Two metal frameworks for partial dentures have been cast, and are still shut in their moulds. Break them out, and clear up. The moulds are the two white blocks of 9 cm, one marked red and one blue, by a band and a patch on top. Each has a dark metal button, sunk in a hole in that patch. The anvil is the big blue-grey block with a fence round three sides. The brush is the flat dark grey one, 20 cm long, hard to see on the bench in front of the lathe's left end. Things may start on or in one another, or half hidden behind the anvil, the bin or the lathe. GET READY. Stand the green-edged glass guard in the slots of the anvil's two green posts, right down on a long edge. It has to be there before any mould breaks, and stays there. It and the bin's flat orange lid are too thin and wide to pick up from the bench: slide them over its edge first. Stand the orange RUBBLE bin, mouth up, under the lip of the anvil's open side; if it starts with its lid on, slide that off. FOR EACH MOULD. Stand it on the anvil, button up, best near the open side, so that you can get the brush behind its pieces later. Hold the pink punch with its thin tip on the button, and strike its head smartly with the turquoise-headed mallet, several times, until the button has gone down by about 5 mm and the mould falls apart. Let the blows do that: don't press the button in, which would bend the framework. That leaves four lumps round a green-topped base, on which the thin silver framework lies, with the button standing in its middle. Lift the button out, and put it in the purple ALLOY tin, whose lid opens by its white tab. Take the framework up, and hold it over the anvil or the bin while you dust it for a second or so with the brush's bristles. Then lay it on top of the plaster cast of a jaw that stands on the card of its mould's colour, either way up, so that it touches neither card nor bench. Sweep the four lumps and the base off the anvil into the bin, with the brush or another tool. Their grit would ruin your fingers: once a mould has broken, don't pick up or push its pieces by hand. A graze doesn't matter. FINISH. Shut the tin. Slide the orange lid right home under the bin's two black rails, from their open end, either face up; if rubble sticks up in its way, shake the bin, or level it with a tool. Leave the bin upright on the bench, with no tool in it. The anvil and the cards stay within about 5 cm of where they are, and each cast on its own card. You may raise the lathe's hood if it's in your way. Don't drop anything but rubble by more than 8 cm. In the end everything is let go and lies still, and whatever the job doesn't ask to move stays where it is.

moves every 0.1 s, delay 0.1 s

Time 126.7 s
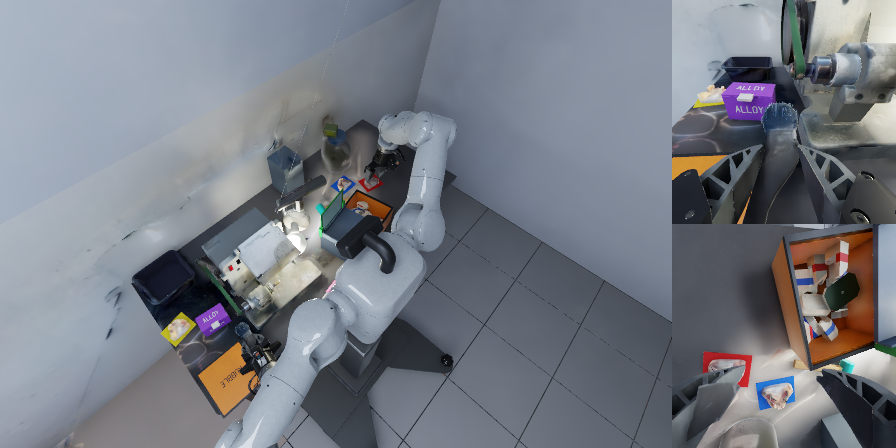C556 R545775495480597487428477435078e574664442 L429800329441545567575498566033e457700248

L506541508495495497490e445538559
L505529502497500498490e477523532
Re490497500 L504516500
Re491497500 L502508498
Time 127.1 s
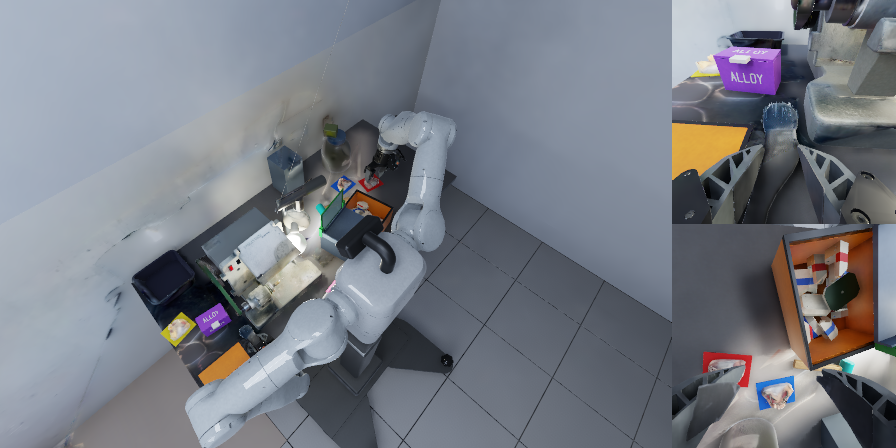C556 R545775495480597487428476435078e573664442 L430813332437550559568500573033e437713266

R502501500 L502504499
L502502499499500500514
L501502499499500500514
L502501500500501500510
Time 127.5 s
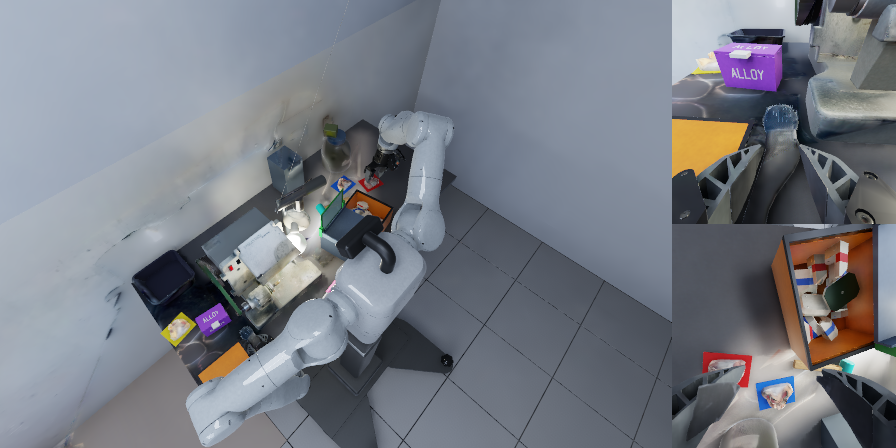C556 R545775495480597487428477435078e572663442 L430814331437550559568500573041e437714267

L502501501
hold
hold
hold
